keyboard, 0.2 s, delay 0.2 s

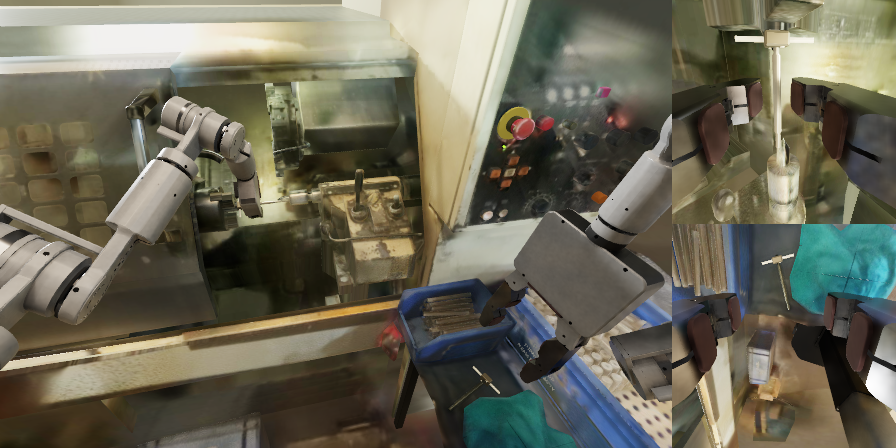R 338 560 352, -11 99 5, 29 8 -95, 101. L -249 561 847, -14 75 65, -13 -67 74, 43. Base. Camera 797, 0 60 80, 100 0 0

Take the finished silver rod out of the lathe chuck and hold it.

L> f1 w1 x1
